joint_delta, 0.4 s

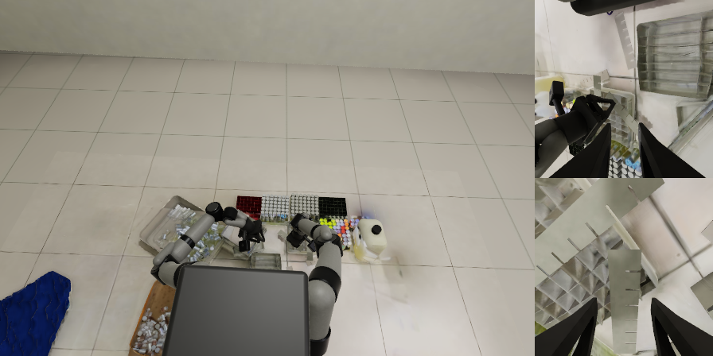R joints -55 12 -92 -46 -125 -42 19, 435 -153 77, 0 -1 -100, -79 62 0, 45. L joints -24 38 -33 -101 -28 -65 -71, 362 17 246, -21 -55 -80, 0 82 -57, 23. Camera -159 -18 1471, 57 2 -82, 5 -100 2

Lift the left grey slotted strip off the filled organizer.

R505499504506495506501499 L500500500500500500500501
